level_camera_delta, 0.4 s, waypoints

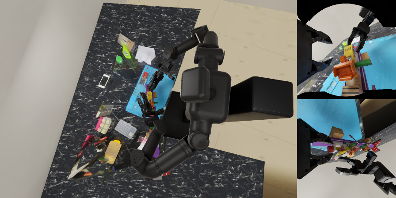R 9 1168 307, -54 34 -77, -49 -87 -4, 44. L -64 1114 241, -38 42 83, -31 79 -54, 65. Camera 1259, 0 98 19, 100 0 0

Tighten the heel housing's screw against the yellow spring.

R501501500500500500481 L500500500500500500501
